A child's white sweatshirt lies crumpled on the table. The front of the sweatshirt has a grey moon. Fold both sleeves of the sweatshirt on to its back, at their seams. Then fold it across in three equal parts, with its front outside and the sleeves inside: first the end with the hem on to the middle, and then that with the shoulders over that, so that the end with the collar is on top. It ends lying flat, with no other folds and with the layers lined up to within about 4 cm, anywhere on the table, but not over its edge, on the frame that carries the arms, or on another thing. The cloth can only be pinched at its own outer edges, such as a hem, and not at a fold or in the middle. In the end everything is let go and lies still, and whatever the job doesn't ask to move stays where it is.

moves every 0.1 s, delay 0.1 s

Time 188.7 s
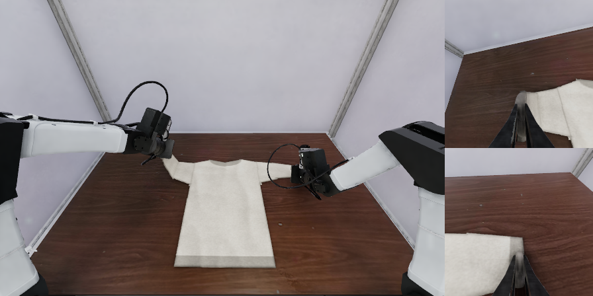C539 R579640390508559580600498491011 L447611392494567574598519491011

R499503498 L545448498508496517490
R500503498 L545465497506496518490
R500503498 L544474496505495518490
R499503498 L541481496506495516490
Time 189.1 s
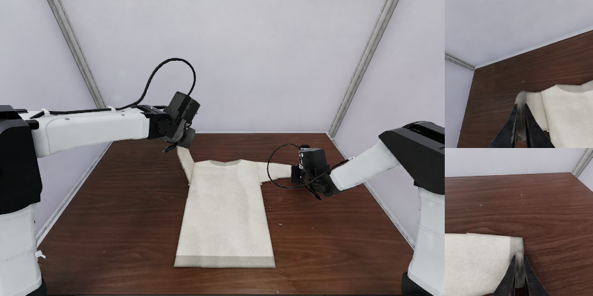C539 R579640390508559580600498491011 L464598391487563576593534488011

R499503498 L540483497508495514490
R499503498 L538490496509495513490
R500503498 L538494497509495512490
R499503498 L537501497510496511490
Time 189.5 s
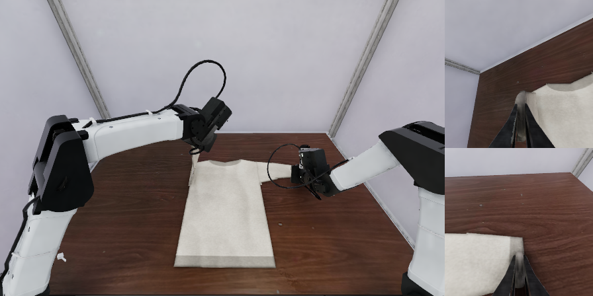C539 R579640390508559580600498491011 L479600390478561576587548487011

R499503498 L536505497510496510490
R499503498 L533511496512498509490
R499503498 L533514498513499507490
R499503498 L530518498514501506490
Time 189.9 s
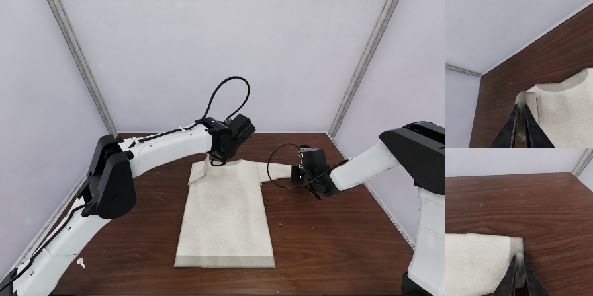C539 R579640390508559580600498491011 L491609389471556577580559487011

R499503498 L534516501515502504490
R499503498 L535513503516503501490
R499503498 L535515503515503501490
R499503498 L534515503513504500490
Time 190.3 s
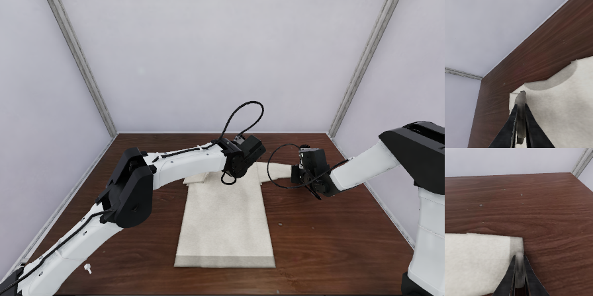C539 R579640390508559580600498491011 L498621388470550581573566486011

R499503498 L532511504513504500490
R499503498 L525498505512503497517
R499503498 L521495504509502494517
R500503498 L517494503506501493533
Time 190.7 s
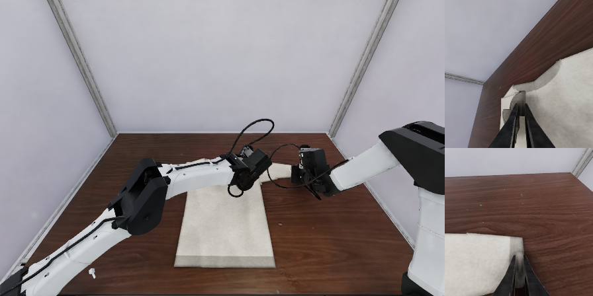C539 R579640390508559580600498491011 L503627388470543585568572488019

R500503498 L513491502506500494520
R499503498 L512489502506500494512
R499503498 L512485502506500494500
R499503498 L511484503506500494500
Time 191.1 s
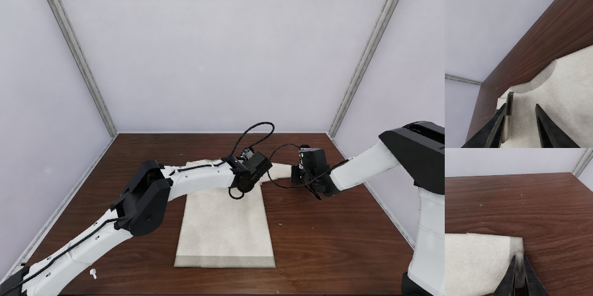C539 R579640390508559580600498491011 L504630388471543586569571488045

R499503498 L508486502505500495500
R499503498 L505492500504500498500
R499503498 L501496499
R499503498 L498497499
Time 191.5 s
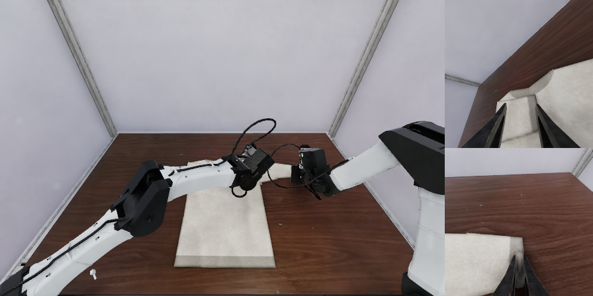C539 R579640390508559580600498491011 L507626389474541588573568490045

R499503498 L497499500
R499503498 L496500500
R499503498 L496501500
R499503498 L497501500
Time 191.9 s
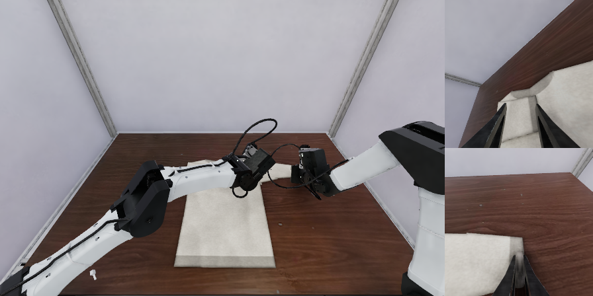C539 R579640390508559580600498491011 L507626389474539588573568492045

R499503498 L498501500
R499503498 L498498500
R499503498 L499498500
R499503498 L499498500
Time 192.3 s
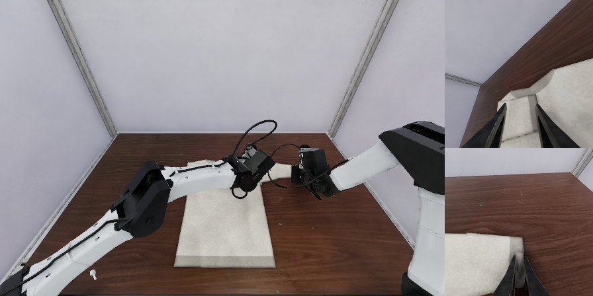C539 R579640390508559580600498491011 L507627388473539588572569491045

R500503498 L500495500
R499503498 L501495500
R495487498499499498490 L499484488496502499500
R491471498500499496490 L497474477493505500500
R487455499500499494490 L490466463486510500500
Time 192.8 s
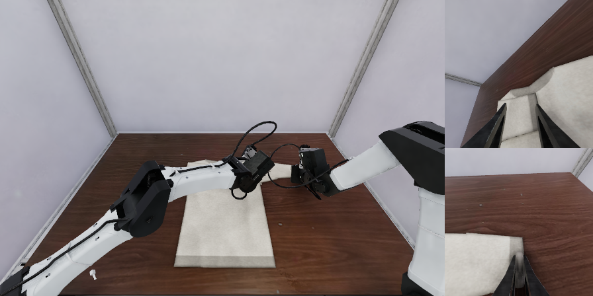C539 R579640389509560579600497491011 L506627388472540587570570490045

R483440503503499493490 L489458453481515498500
R476423512508499493490 L486460446477519495500
R470405521514500493490 L483468445474522495500
R462393527518500493490 L478484443472524497495
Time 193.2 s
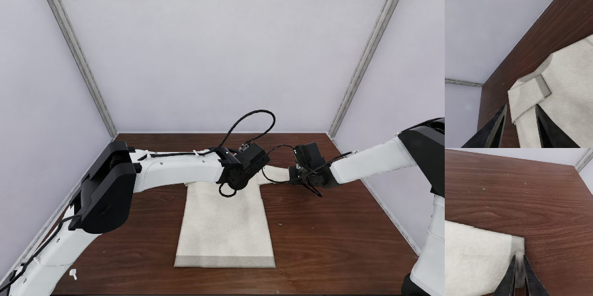C539 R575636383514570570599485495011 L500615374482553583568568471045

R458391526519500493490 L477495442471526497495
R455398523518500491490 L476502440471527497494
R455406519516501490490 L475503439471528496500
R453416518515501489490 L476502438472529494500
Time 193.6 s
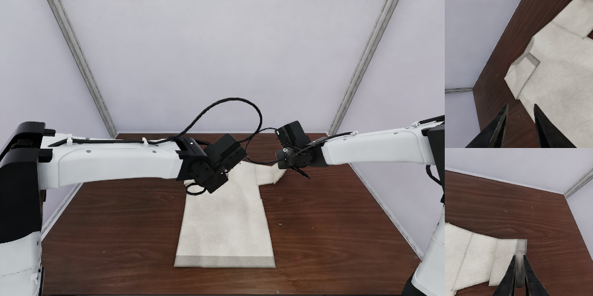C539 R561616386518565574597474499011 L490609357500572570560555443039

R452429518514502488490 L474502438473529492500
R452447516512502488490 L470506439474529491500
R453455514511503488490 L468508439474529490500
R454461514512503489490 L470511439475530489495
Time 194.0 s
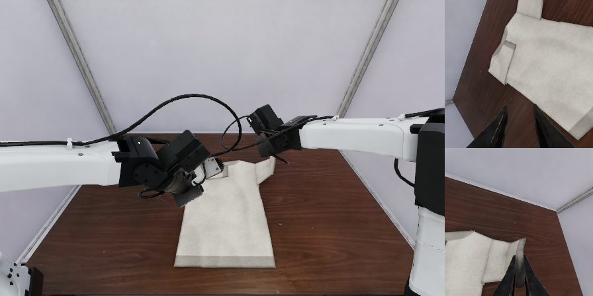C539 R545603388525560576591459503011 L479607339521584550546537419038

R454463514513503491490 L472511438476531487495
R456470514514503493490 L474514439477530486495
R456476513514503494490 L476515439478529485500
R458484514515503496490 L480516444480527485500
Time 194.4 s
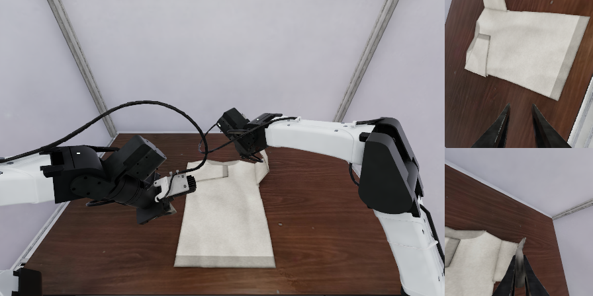C539 R530604389532556577582444506011 L467609324540587528529517406033

R459489514515503497490 L484517448482525485500
R461495513516502498490 L488518454484523486500
R462499514517501499490 L491518459485521486500
R463502513518499501490 L499510470488516489500
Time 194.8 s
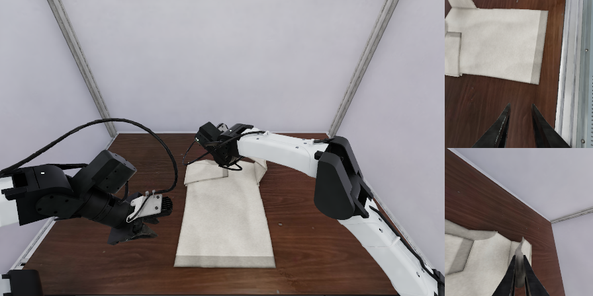C539 R519612389538550578574433508011 L459615311553585509512503401032

R463503514518498502490 L505503480491512491500
R462500516519497505490 L509497488494508492500
R459497518520496508490 L508497491494506493500
R458493518520495510490 L507498492494504494500
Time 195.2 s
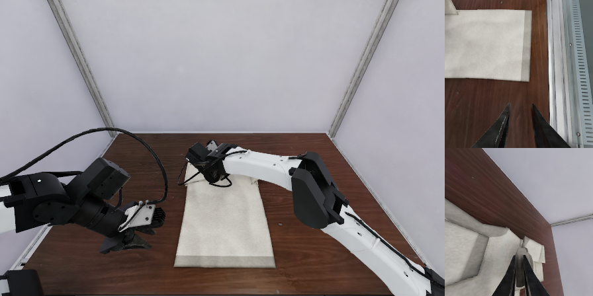C539 R513626389540545580565424510011 L458617307557582501504499400032

R457489518520495512490 L506498493494504495500
R464478517519496513518 L506499494495503496500
R470468516518498515518 L504500495496502497500
R475466515516499517534 L503500496497501498500
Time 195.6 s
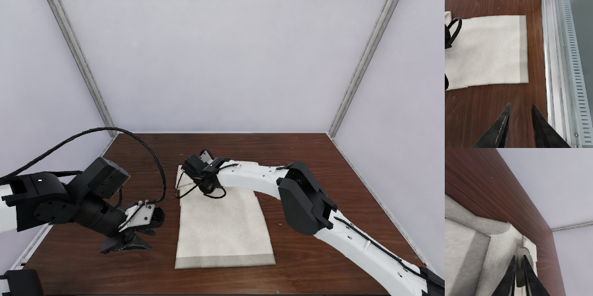C539 R507633389537540584560421510019 L459617306560580498501496400032

R480466514515500516519 L502500498
R481467513514500515512
R482468512513501515500
R484469511513501514500
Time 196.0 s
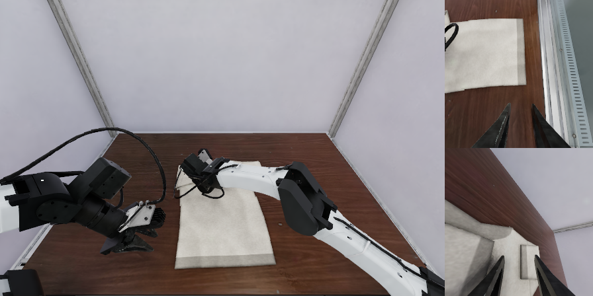C539 R505632390535538585563422509045 L460617305561579495500494400032

R486471510512501513500
R489478507510501510500
R492482506508501508500
R495485504506501506500
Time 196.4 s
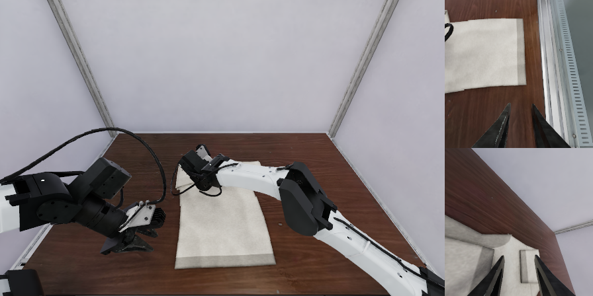C539 R502629392533536587568426505045 L460617305561579495500494400032

R496487504504500505500
R498489503503500503500
R499491501
R501493500
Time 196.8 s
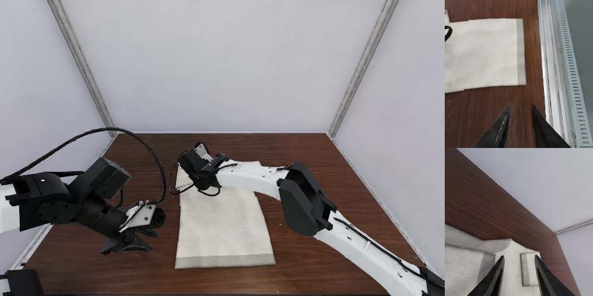C539 R501627393532533589571430501045 L460617305561579495500494400032

R501495499
R502498499
R502503499
R502508499498500498500
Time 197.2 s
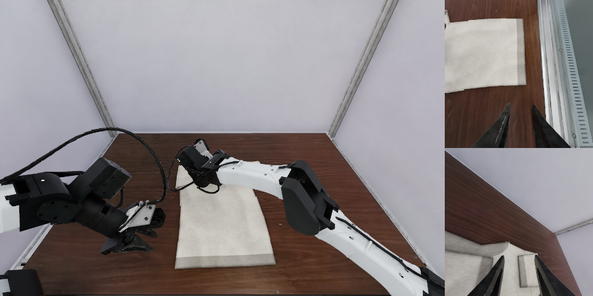C539 R500623393531532589573431500045 L460617305561579495500494400032

R502509499
R502508499
R502508499
R502508499
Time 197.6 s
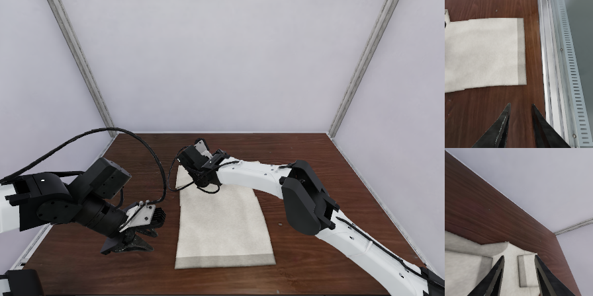C539 R500623393531532589572431500045 L460617305561579496500494400032

R502508499
R501507499
R501506500
R500504500
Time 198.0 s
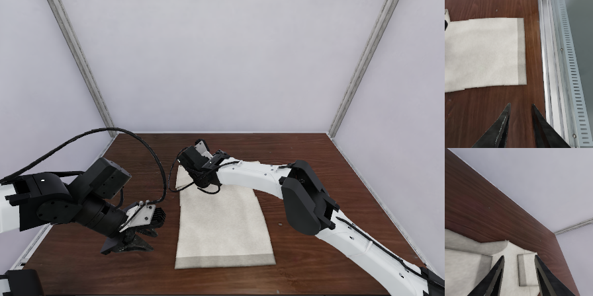C539 R501624393532533589571430501045 L460617305561579496500494400032

R500504500
R499504500
R503499491497499507500
R506493481495499513500
R514493480492499523493
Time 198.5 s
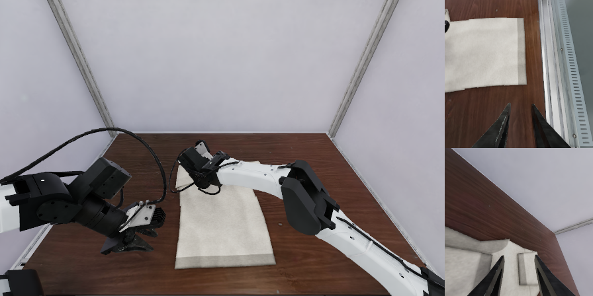C539 R503627391532535588570429502045 L460617305561579496500494400032

R513479487493499534493
R513475497493500542490
R512481505493501546495
R514494512492502545492
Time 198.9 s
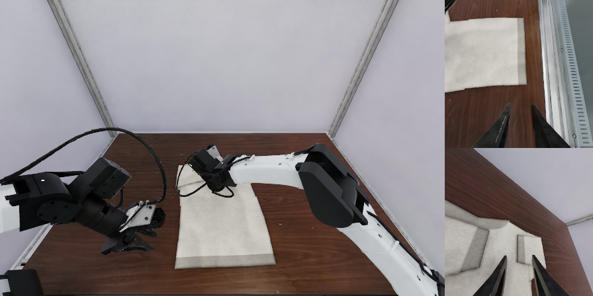C539 R510628384524551583582444511036 L460617305561579496500494400032

R512504511490502543495
R506509508490501541493
R499507505490500540500
R491496504495499532500
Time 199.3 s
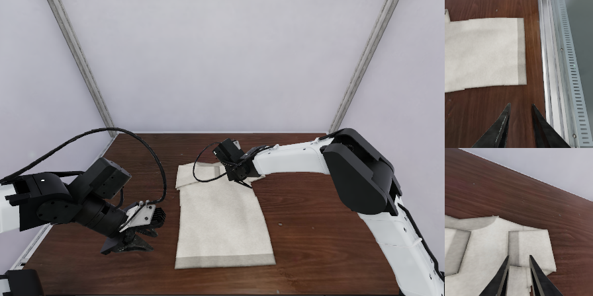C539 R520633387511567573596474510028 L460617305561579496500494400032

R485486505499499524500
R482480506502498517500
R484480505503498512500
R487480505503498510500
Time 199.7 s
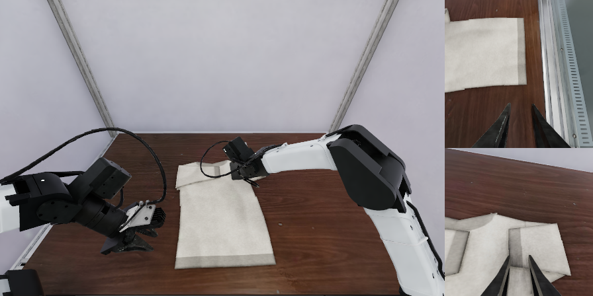C539 R521636387500573569599490510027 L460617305561579496500494400032

R488480504504499508500
R490481504504499507500
R493486503503500505500
R498494502
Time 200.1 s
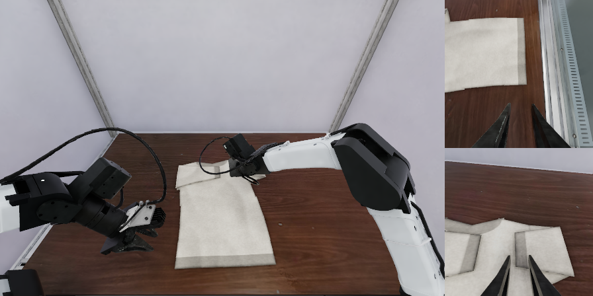C539 R518632388495571571599497510027 L460617305561579496500494400032

hold
R501504499
R501504499
R501504499
R502504500
R502504500
R502504499
R501504499
R501504499
R502504500
R502517507 L494488512500500500495
R502529515 L489477524500500499495
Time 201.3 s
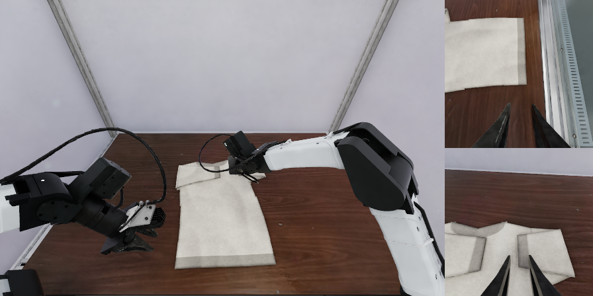C539 R517630388493570571599499510027 L460617305561579496501494400031

R500535514 L489474546500500497493
R499534514 L495476559500502494500
R497518512 L500490564499504493493
R495505509502498502500 L504500564499505492495
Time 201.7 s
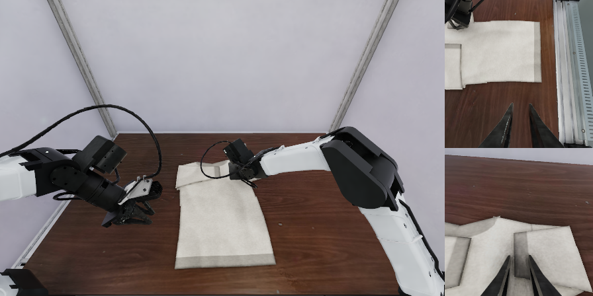C539 R519639390496571570600497509027 L455612321561579500508493401023

R495506507501498501495 L508504565502505491493
R496507506500498501495 L511505568504504490500
R497507505500498500493 L513507572506503489493
R497507505500498500495 L514508575506502488495
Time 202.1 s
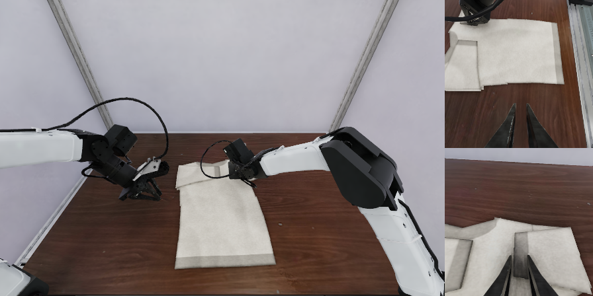C539 R518639390495570571600498509022 L455617341564577497508489401015

R497507504500498500493 L514511576507502487494
R498507502499498500495 L514513575507501487500
R499507499498499500493 L513515571507501488500
R501507497498499499495 L513515567507500488500
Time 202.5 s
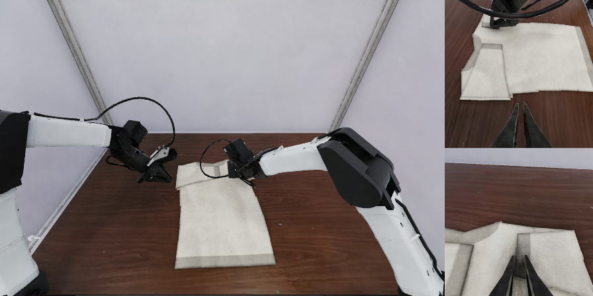C539 R517639392494569572600499510015 L457625363569572499509491401008

R502507497498500499486 L511514559507500489500
R503507496498500498488 L510514552507500490500
R503507496498500498489 L508513543506500491491
R503507496498500498489 L507511539506500491491
